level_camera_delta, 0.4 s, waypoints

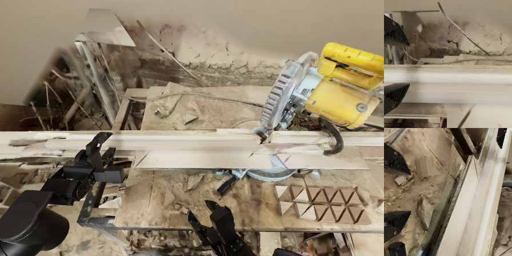R 30 642 192, -44 56 70, 85 0 53, 58. L -303 562 406, 10 40 91, 0 92 -40, 61. Camera 749, 0 77 64, 100 0 0

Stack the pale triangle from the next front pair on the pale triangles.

R653514457499534501501 L500500500500500500501
